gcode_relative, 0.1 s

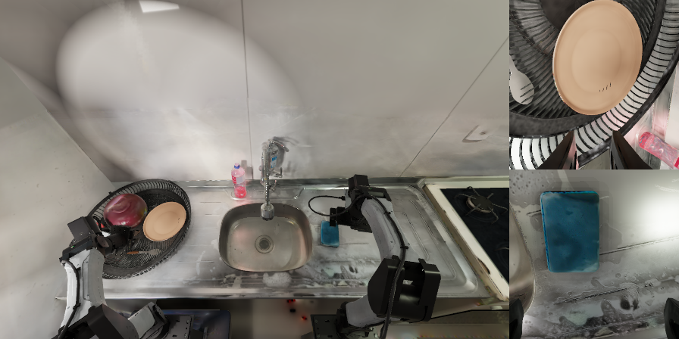R 301 -358 271, 12 -4 -99, -21 -98 2, 93. L 264 428 288, 60 -7 -80, 79 -12 60, 25. Camera -59 -40 1013, 66 3 -75, 0 -100 -3

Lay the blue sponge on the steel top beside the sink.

T1 G91 G1 X0.0 Y0.0 Z0.0 A0.0 B-0.2 C0.0 S94.3
T2 G91 G1 X-1.1 Y-0.1 Z2.7 A0.0 B0.0 C0.0 S25.7
